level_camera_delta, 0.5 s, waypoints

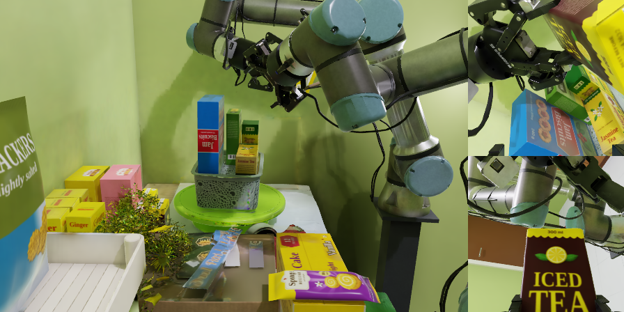R 136 73 968, 76 26 -59, -33 94 -1, 59. L 59 99 880, -31 42 85, 62 77 -15, 88. Camera 503, 0 28 96, 100 -1 0

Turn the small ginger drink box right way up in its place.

R500500500499500500501 L607488465515513581500
